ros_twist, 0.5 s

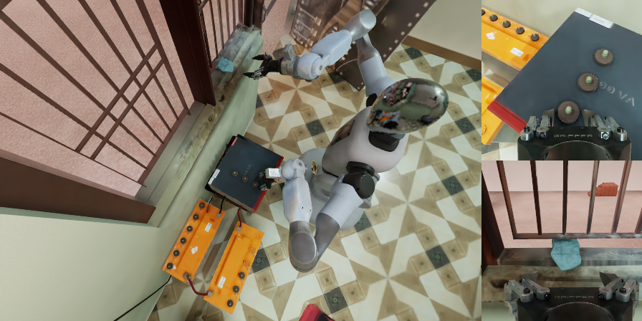R 616 -110 972, 89 0 -46, 0 -100 0, 95. L 362 303 634, 43 25 -87, 50 -87 0, 45. Camera 323 569 1846, 13 -28 -95, -90 -44 0

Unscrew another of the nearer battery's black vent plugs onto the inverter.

right_twist: {linear: {x: 0.000, y: 0.000, z: 0.000}, angular: {x: 0.00, y: 0.00, z: 0.00}}
right_gripper: {position: 0.096}
left_twist: {linear: {x: -0.002, y: 0.003, z: 0.039}, angular: {x: 0.00, y: 0.00, z: 0.00}}
left_gripper: {position: 0.047}
